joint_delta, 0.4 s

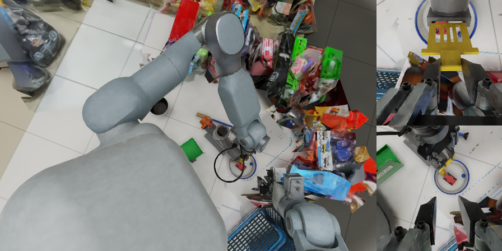R joints 95 53 -142 134 103 -26 -9, 311 -177 433, 13 22 -97, 87 -50 0, 27. L joints -26 -78 97 -97 83 -32 11, 360 -117 229, 4 -35 -93, 97 24 -4, 24. Camera 109 29 1191, 8 14 -99, 86 -51 0

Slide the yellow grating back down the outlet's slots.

R500500500500500500500501 L506504502485507513529476
